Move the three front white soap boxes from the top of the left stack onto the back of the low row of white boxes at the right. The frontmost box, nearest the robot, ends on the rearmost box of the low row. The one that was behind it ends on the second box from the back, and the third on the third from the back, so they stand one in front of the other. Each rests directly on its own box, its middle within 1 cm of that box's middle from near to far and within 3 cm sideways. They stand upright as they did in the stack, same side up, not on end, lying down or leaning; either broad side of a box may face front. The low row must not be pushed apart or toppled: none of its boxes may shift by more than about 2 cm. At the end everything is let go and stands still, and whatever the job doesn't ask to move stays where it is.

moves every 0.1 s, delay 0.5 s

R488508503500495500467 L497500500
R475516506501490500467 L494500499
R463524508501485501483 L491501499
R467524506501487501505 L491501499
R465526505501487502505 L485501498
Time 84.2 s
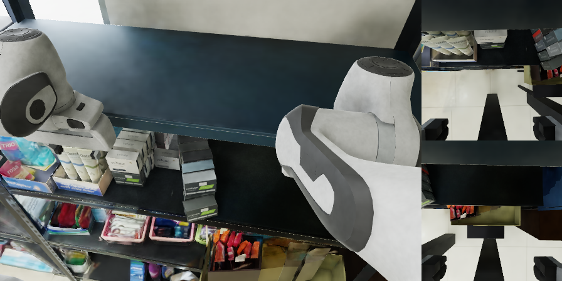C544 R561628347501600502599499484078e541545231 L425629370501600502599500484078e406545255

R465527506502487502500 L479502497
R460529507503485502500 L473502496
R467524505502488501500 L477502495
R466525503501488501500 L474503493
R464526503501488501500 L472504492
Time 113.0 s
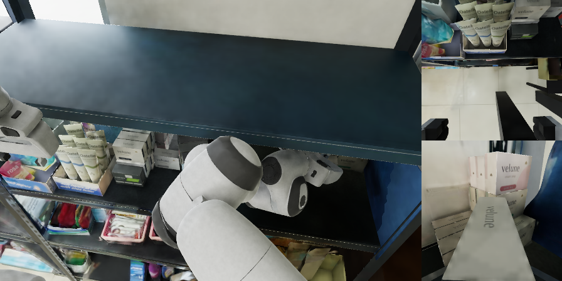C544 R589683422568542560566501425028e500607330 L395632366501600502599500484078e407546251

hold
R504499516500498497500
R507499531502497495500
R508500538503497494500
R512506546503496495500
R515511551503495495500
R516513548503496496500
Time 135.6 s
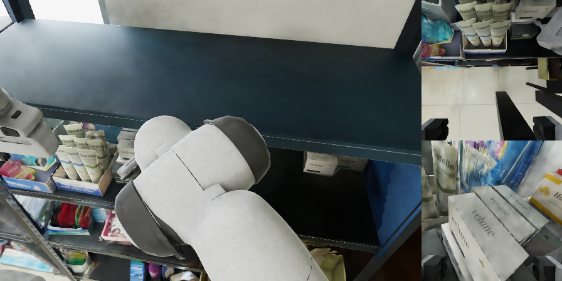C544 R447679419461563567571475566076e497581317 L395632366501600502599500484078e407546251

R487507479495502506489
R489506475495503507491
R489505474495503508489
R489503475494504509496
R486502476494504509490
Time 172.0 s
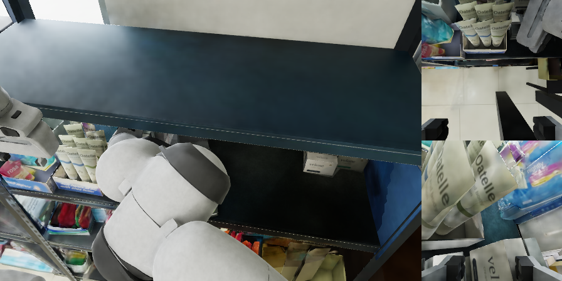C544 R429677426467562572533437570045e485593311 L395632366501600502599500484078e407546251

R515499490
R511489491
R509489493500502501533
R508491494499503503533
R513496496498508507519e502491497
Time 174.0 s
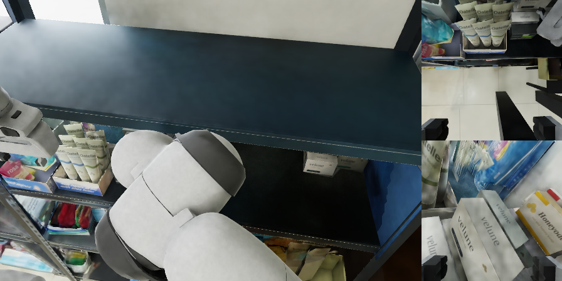C544 R449675426471561574560451563076e489585311 L395632366501600502599500484078e407546251

R499500500501502504500
R500500500501502504500
R500501500501502503500
hold
hold
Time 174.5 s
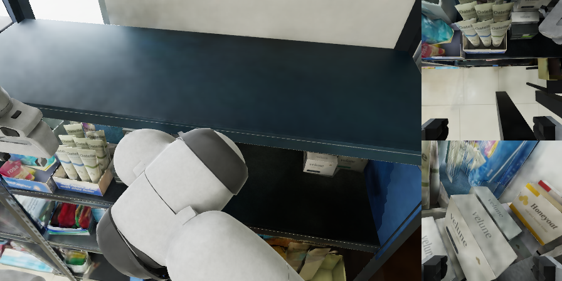C544 R451675426472560575565455561076e490585312 L395632366501600502599500484078e407546251

R499502501
R498502501
R498502501
R494509507495503505500
R490515514489506510500
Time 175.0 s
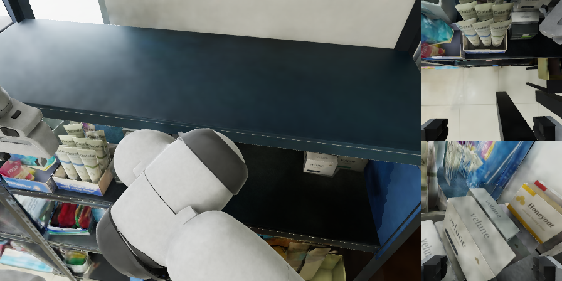C544 R451675426471559575568457559076e490585312 L395632366501600502599500484078e407546251

R491517515486508513500
R495513515486508514500
R497509517489505509500
R496507518492502504500
R495503515495500500500
R495499511497500499500
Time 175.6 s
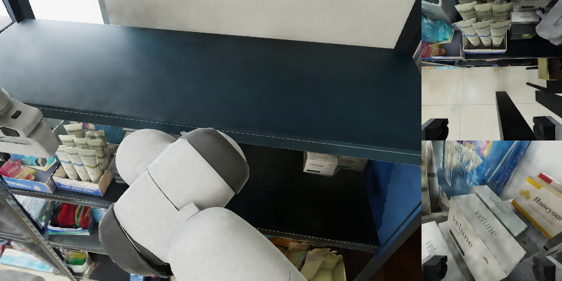C544 R449678425471562573573465559076e491586314 L395632366501600502599500484078e407546251

R492498497497501502496
R488498484497502505500
R486498476497504508489
R485496471498505509494
R484495471499505510489
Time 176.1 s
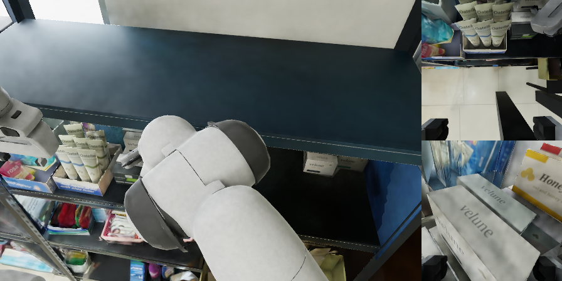C544 R449683429469567568580480557076e498587321 L395632366501600502599500484078e407546251

R483494473500506511500
R480494477501506512489
R478495481502505512494
R484497488502504509495
R492499501502502505500
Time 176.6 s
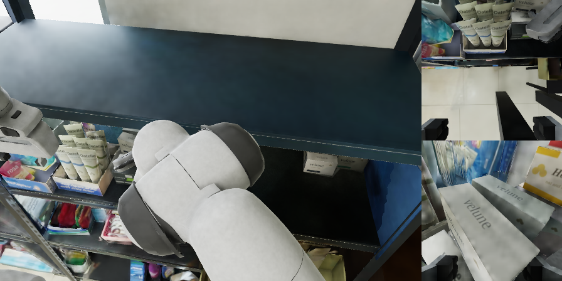C544 R445683425466566567583487554058e496587320 L395632366501600502599500484078e407546251

R499500512
R502498516
R501497515
R499497511
R497498508
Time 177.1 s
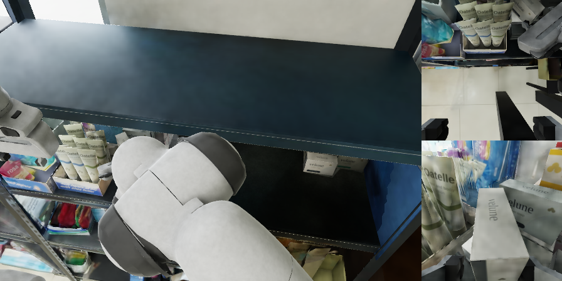C544 R436683415461560570588501548046e490588314 L395632366501600502599500484078e407546251

R497498507
R498498506
R499499505500499500494
R500500503500499499494
R500501501499499499489
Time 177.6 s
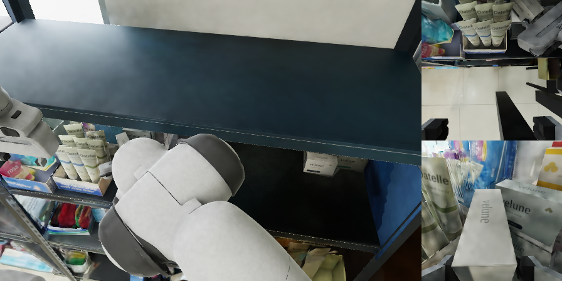C544 R436683417461559571588502547046e490589314 L395632366501600502599500484078e407546251

R500501500499500499489
R500501499499500500494
R500500499499500500489
R500500499499500500494
R500500499500500500489
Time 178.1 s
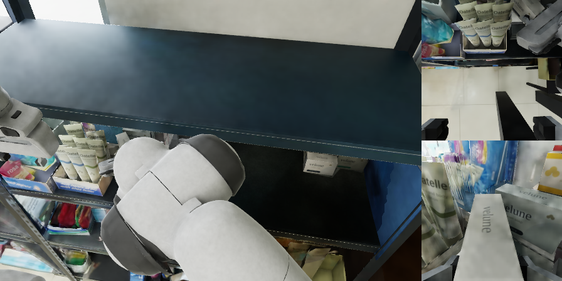C544 R436682419460558572588501548036e490590315 L395632366501600502599500484078e407546251

R500500499500500500494
R500500498500500500494
R502492489500500500494
R505484480500500500504
R505484480
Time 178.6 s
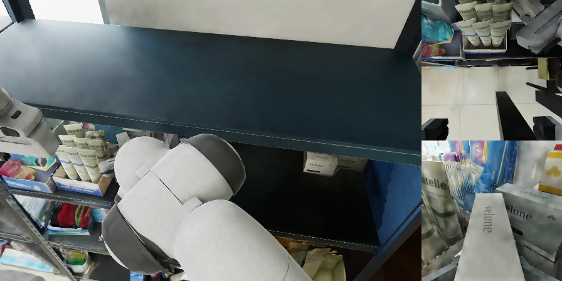C544 R436683419460558571588501548028e490590315 L395632366501600502599500484078e407546251

R505485482
R505486487
R505488491
R505489493
R505489494
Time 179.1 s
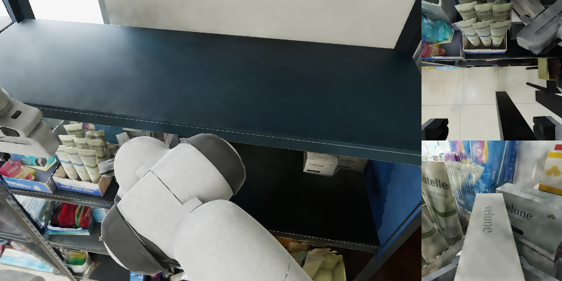C544 R436682418460558571588502548028e490590315 L395632366501600502599500484078e407546251

R504490494
R503493496
R501496497
hold
hold
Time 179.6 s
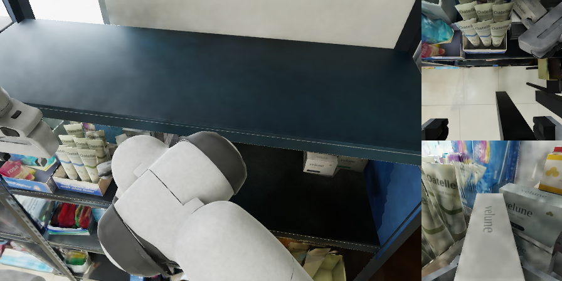C544 R436681415460559570588502548028e490587313 L395632366501600502599500484078e407546251

R500501502
R500501502
R500501502
R499501502
R499501502
